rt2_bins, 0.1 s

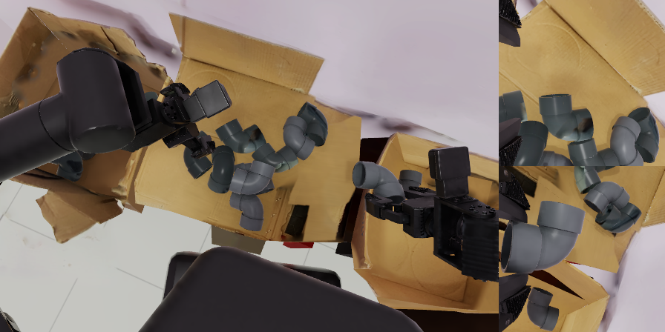R 305 -248 173, 41 17 -90, 26 -96 -6, 60. L 432 166 167, 44 -18 -88, -80 -52 -29, 82. Camera 161 28 864, 24 3 -97, 11 -99 0

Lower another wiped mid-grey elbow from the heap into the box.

0 126 116 126 126 126 126 196 126 117 127 130 129 129 0
